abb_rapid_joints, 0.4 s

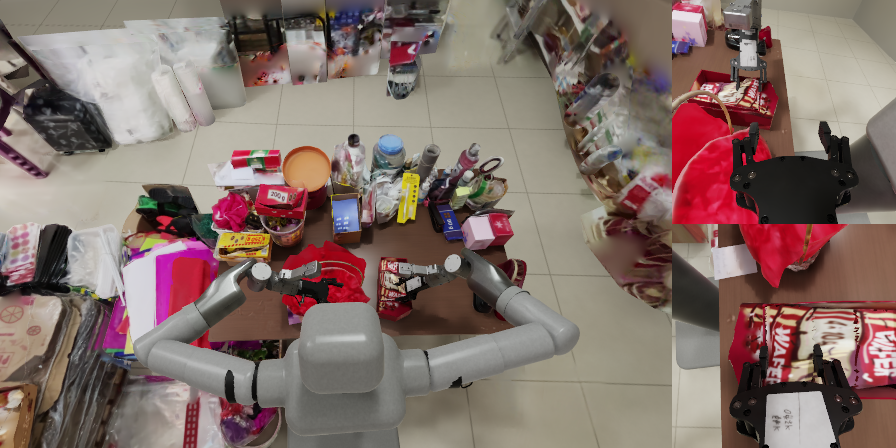R joints -72 102 40 -105 46 1 50, 305 -230 103, -1 65 -76, 99 -8 -8, 49. L joints -50 64 68 -122 -62 19 -44, 257 -9 248, -15 -92 -36, -98 9 18, 69. Camera -99 14 1334, 49 -3 -87, -6 -100 -1
T_ROB_R: MoveAbsJ [-71.6,102.1,40.3,-105.2,45.8,1.2,50.3], vmax, fine, tool0;
T_ROB_R: g_MoveTo 49.5;
T_ROB_L: MoveAbsJ [-50.0,64.5,68.4,-121.6,-61.7,18.7,-44.4], vmax, fine, tool0;
T_ROB_L: g_MoveTo 69.0;

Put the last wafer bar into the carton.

T_ROB_R: g_MoveTo 62.8;
T_ROB_L: g_MoveTo 69.5;
